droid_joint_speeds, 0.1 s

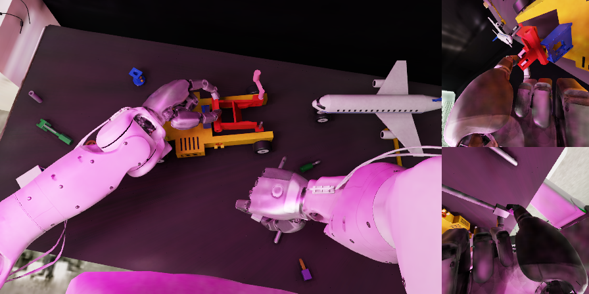R joints 130 10 -91 115 -60 -59 16, 299 -61 119, -11 10 -99, -51 -86 -3, 17, tips -45 -83 196, -44 -109 196, -26 -78 97, -6 -81 91, 13 -87 80. L joints 39 -39 34 87 -82 -12 -14, 521 57 133, 18 -80 -57, 94 31 -14, 23, tips -48 83 192, -49 115 193, -28 80 95, -8 83 91, 11 89 80. Camera 220 2 802, 30 5 -95, 16 -99 0

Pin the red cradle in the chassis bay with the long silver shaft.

[-0.31, -0.09, 0.44, -0.41, -1.69, 0.38, -0.80, 1.00, 0.000, 0.000, 0.000, 0.000, 0.000, 0.000, 0.000, 0.000, 0.000, 0.000, 0.000, 0.000, 0.000, 0.000, 0.000, 0.00, -0.01, 0.00, 0.01, 0.00, 0.00, -0.01, 1.00, 0.000, 0.000, 0.000, 0.000, 0.000, 0.000, 0.000, 0.000, 0.000, 0.000, 0.000, 0.000, 0.000, 0.000, 0.000]
